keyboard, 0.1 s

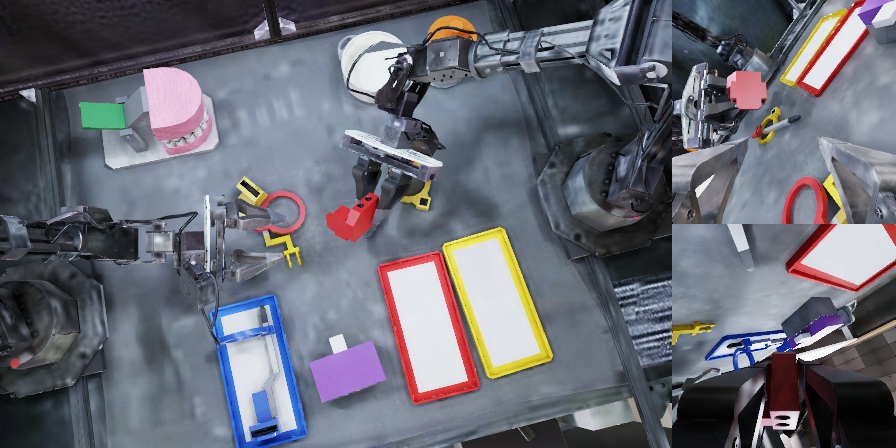R 48 776 211, -25 53 -81, 77 -39 -50, 17. L -91 793 176, 97 24 7, -14 75 -64, 61. Camera 887, 0 97 24, 100 1 0

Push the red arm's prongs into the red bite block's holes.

R> a2 f3 s4 k1 e4 l1 x17 L> d6 f2 w1
